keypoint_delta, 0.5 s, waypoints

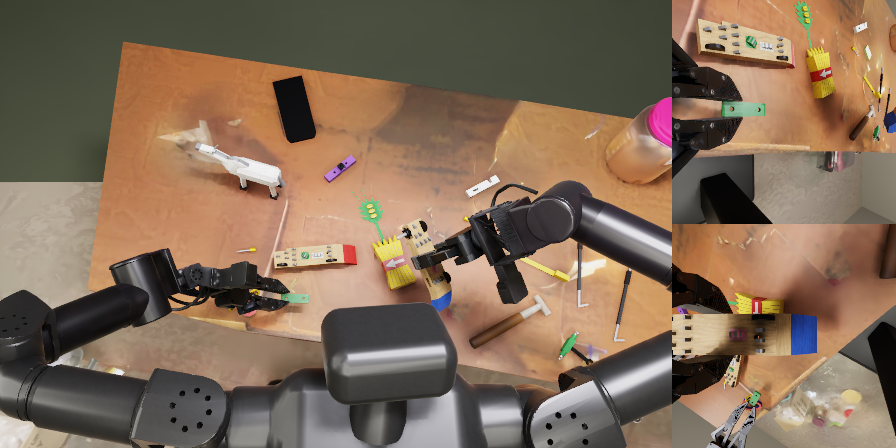R 196 1123 310, -51 86 4, -75 -43 -51, 46. L -111 1237 248, 70 71 0, 0 0 -100, 19. Camera 1315, 1 95 32, 100 -1 0

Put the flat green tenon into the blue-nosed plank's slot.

R453591575397418400475441459 L500499501500499520500499482
